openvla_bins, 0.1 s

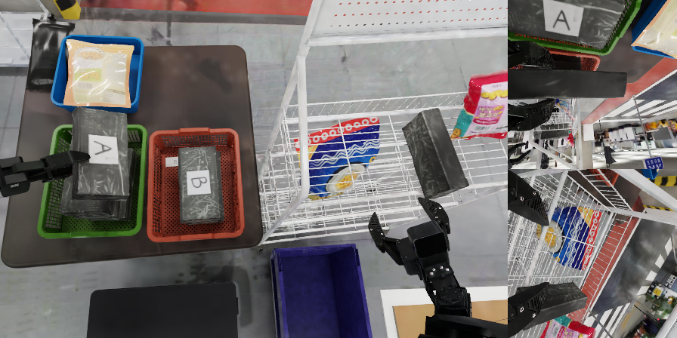R 315 76 732, -2 -59 81, 90 -36 -24, 92. L -396 -18 766, 72 -22 66, 58 -34 -74, 47. Camera 867, 9 -32 -94

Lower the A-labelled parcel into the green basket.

137 128 129 124 125 132 234 125 129 129 127 128 131 10
